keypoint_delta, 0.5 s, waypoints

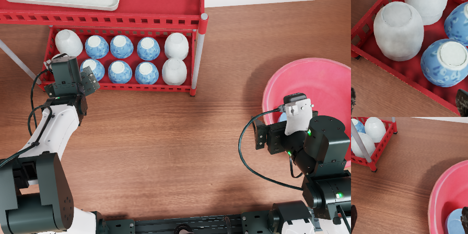R 239 658 230, -20 57 79, 97 0 25, 96. L -303 786 382, -32 72 61, 88 -1 47, 88. Camera 899, 0 95 33, 100 0 0

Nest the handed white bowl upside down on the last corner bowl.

R500500500496500499504500501 L590455389633486455595486604
